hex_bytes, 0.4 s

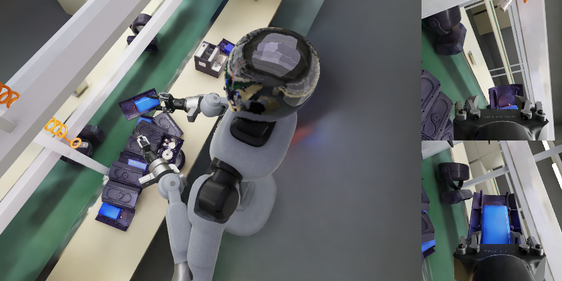R -280 885 526, -97 16 18, -9 -93 35, 55. L -322 876 354, -61 21 77, 6 -95 31, 70. Camera 1911, 0 93 35, 100 0 0

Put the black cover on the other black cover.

5BF87D6F87DF77F9769B99226BC5E07BB7CEA594EC
